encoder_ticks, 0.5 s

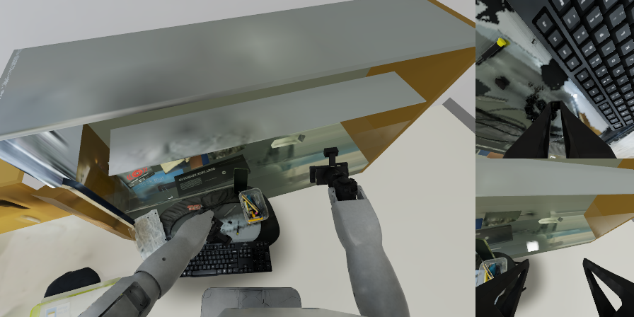R joints 7 -8 1 97 1 -40 1, 586 -278 346, 77 -6 -63, 3 -99 14, 89. L joints 10 22 -46 -58 -66 -6 51, 404 185 36, 1 0 -100, -82 58 -1, 16. Torso joints -240. Base. Camera 161 61 1088, 53 0 -85, 0 -100 -1
2126,1955,2054,3149,2054,1598,2055,89,2161,2300,1522,1391,1291,1984,2628,16,-240,0,0,2048

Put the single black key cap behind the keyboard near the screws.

2126,1955,2054,3149,2054,1598,2055,89,2158,2302,1524,1390,1294,1986,2630,9,-240,0,0,2048
